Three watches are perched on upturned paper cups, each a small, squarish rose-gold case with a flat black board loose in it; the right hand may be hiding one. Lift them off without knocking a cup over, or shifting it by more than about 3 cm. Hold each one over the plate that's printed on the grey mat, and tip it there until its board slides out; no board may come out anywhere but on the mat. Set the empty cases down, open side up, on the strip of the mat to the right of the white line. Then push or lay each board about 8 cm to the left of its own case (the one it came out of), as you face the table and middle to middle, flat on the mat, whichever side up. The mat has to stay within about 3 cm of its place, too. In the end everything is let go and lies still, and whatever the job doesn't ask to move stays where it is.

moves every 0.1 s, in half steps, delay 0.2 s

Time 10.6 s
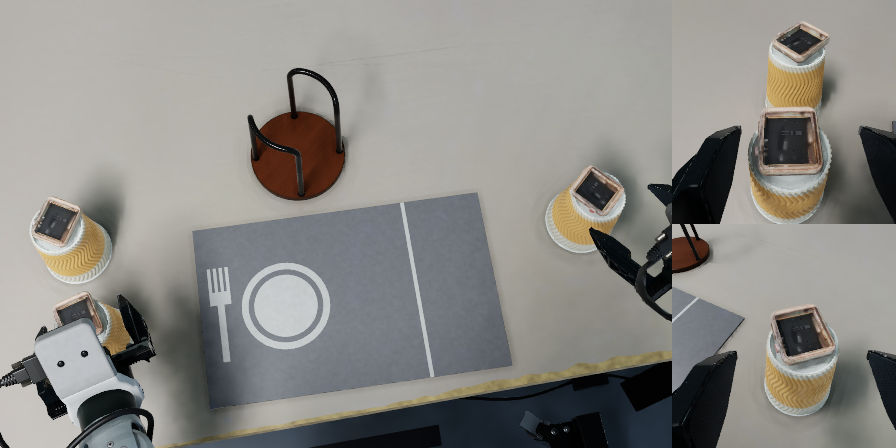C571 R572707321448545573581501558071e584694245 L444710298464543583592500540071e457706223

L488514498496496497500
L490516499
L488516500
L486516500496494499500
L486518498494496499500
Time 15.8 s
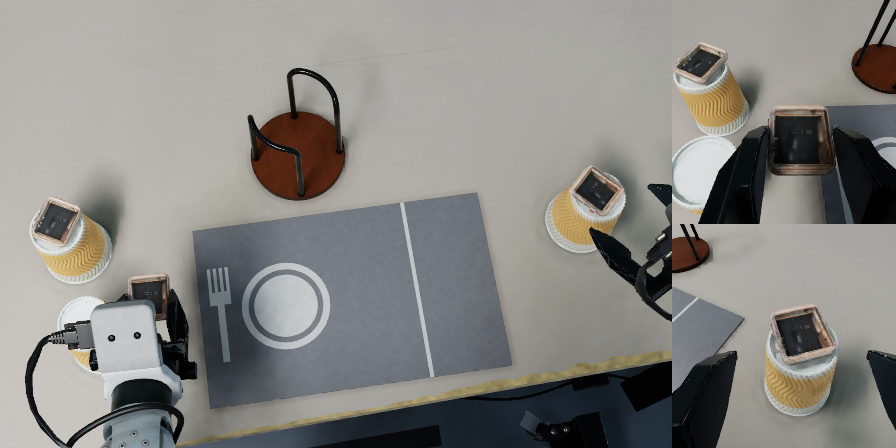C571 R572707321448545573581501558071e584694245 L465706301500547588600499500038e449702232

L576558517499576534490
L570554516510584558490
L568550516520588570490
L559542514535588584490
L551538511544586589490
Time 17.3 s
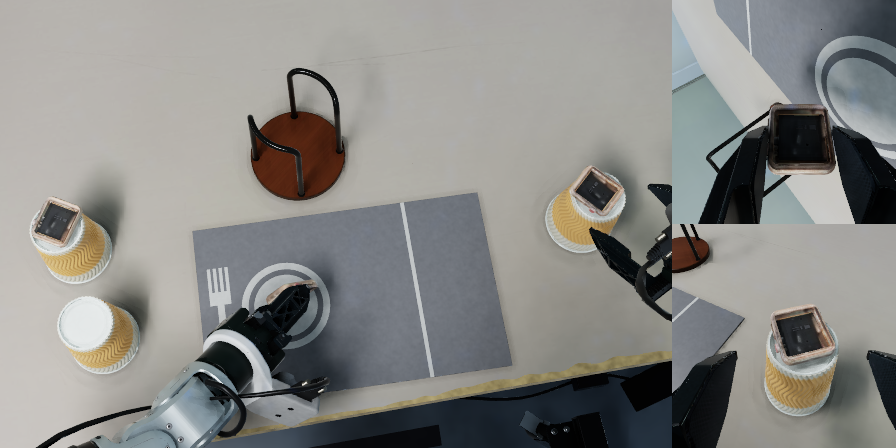C571 R572707321448545573581501558071e584694245 L493721305549554568430571494038e437677249

L488498514557556581490
L486496514551548570490
L488496514539534552490
L488494516533526541490
L489492519521512523490
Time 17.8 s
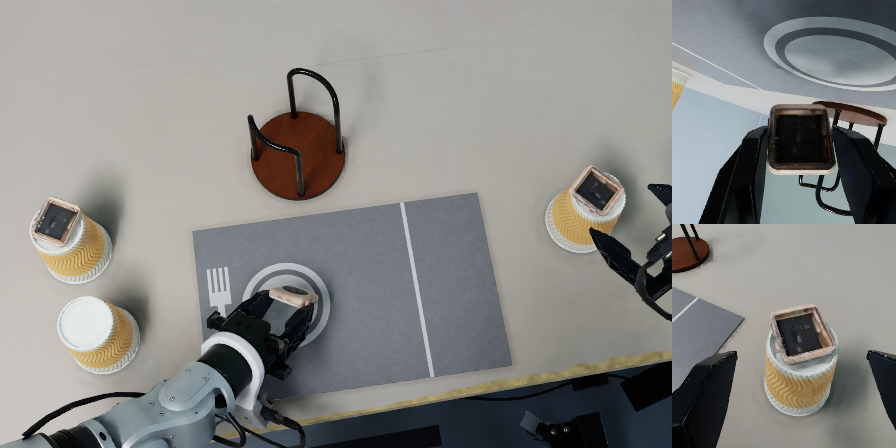C571 R572707321448545573581501558071e584694245 L493722304549556567414519547038e437673251

L489492519512504512490
L489490521507498505490
L491488521508498503490
L491488521508496501490
L491488521508496501490
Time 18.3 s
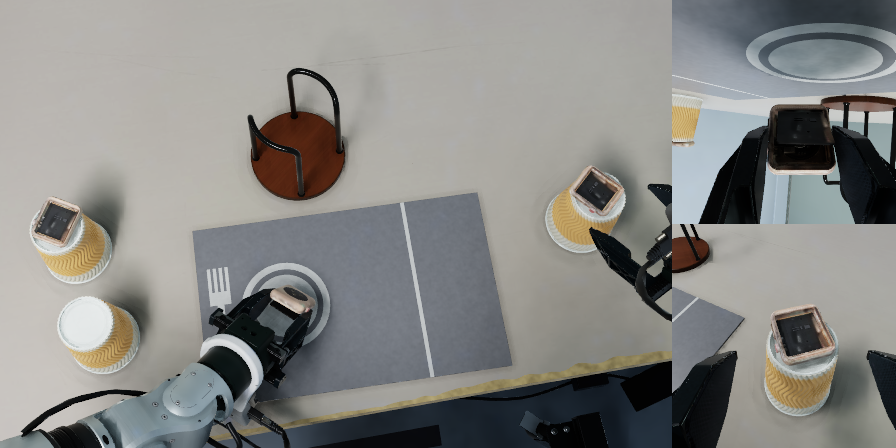C571 R572707321448545573581501558071e584694245 L493722303548556567416508554038e437672252

L491488521508496501490
L491488521508496501490
L491488521508498501490
L491488519508498501490
L491488519508496501490
L491488519508496501490
L491488519508496501490
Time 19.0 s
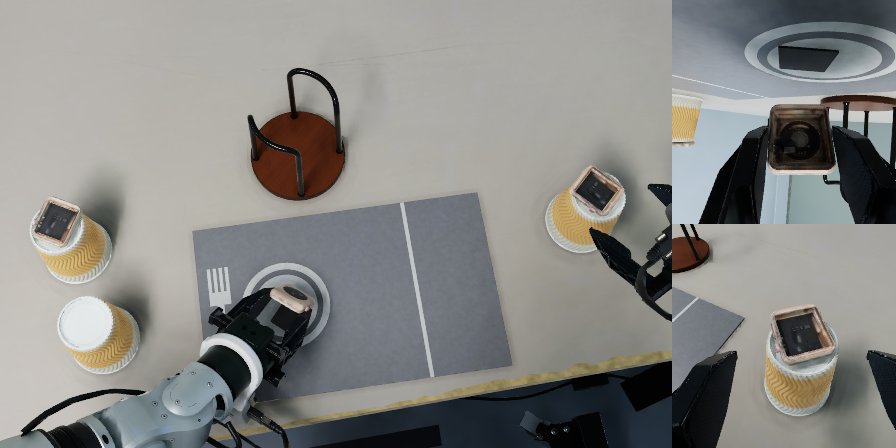C571 R572707321448545573581501558071e584694245 L493722303548556567416508554038e437672252

L493488519508498501490
L493488519508498501490
L491488519508498501490
L491488519498486488490
L491490519489476476490
L491488521474460454490
L493484521468450441490
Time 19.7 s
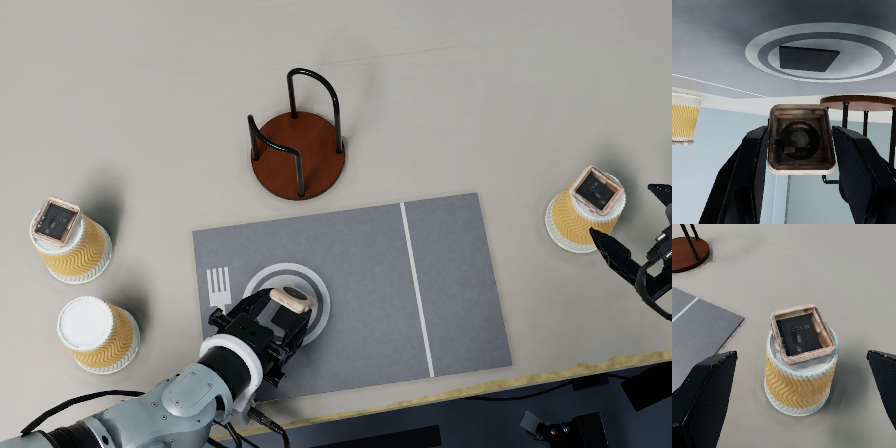C571 R572707321448545573581501558071e584694245 L493723303548556567414514550038e437673251

L495482521458438425490
L495482523453432417490
L502478529448428412490
L507474533448428412490
L530470543448430410490
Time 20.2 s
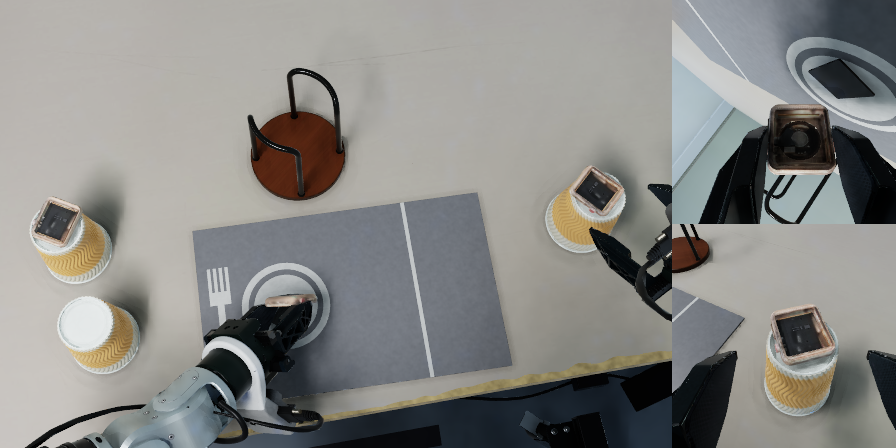C571 R572707321448545573581501558071e584694245 L493723303548556567425567498038e438679249

L544472549448430410490
L564474562448432410490
L575480569448432412490
L582490574446436413490
L578500578442436413490
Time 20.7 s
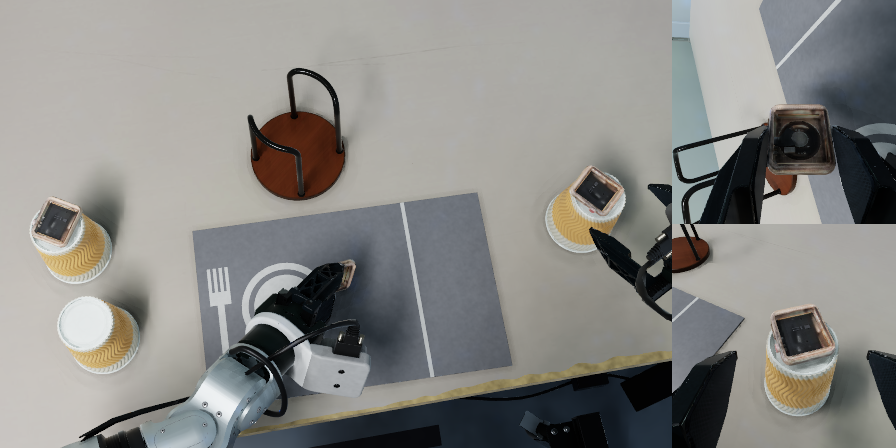C571 R572707321448545573581501558071e584694245 L509718310555550567495582443038e449691253

L566512574440436413490
L559522567437438414490
L543530555442446425490
L534532545448456436490
L522530531462466452490
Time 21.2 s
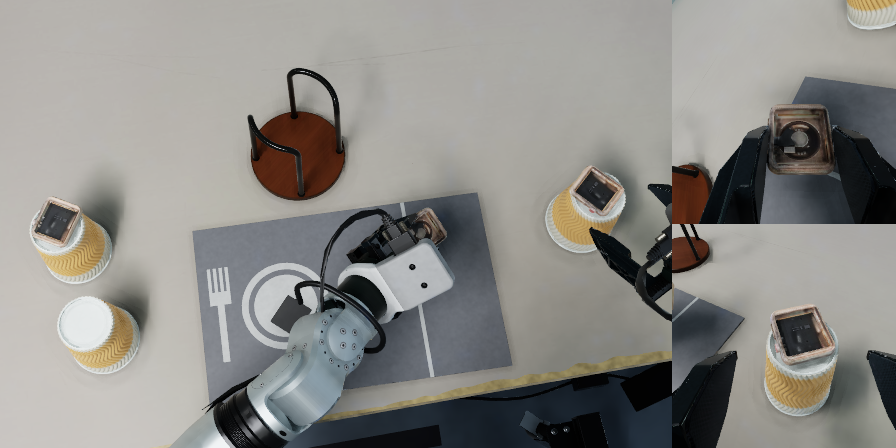C571 R572707321448545573581501558071e584694245 L529721322557545569563531429038e472703257

L519526523471474464490
L510518516484486482490
L509514509493494491490
L505504507
L508496503
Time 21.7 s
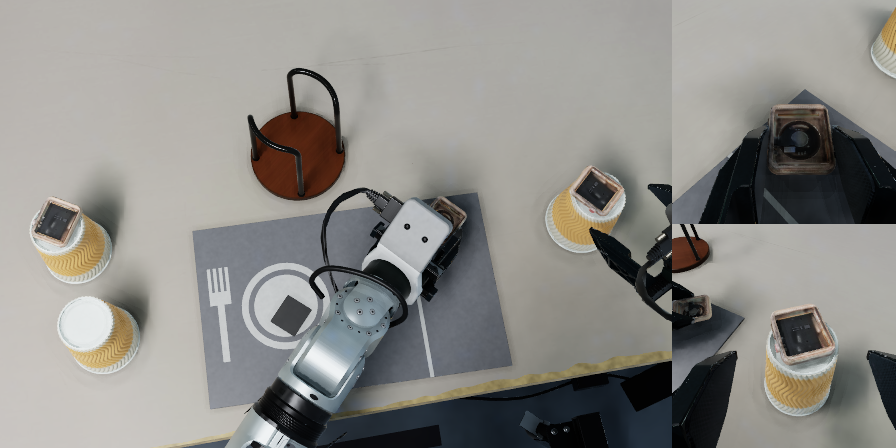C571 R572707321448545573581501558071e584694245 L531727326555545570578501438038e482703256

L508496503
L508496503
L508496503
L508494501
L508494501
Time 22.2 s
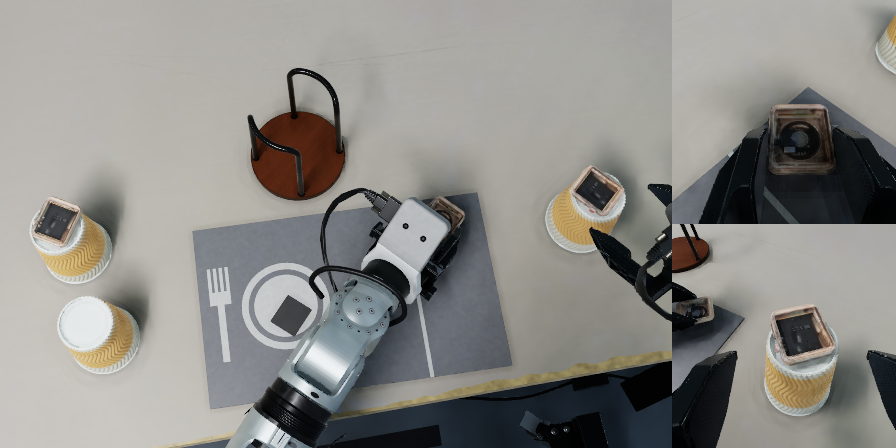C571 R572707321448545573581501558071e584694245 L531728326555545571579501438038e483703257

L508492501
L508492501
L508494501
L508496501
L508496501
L508494501
L510500501
L512506502
L512512502
L512512502
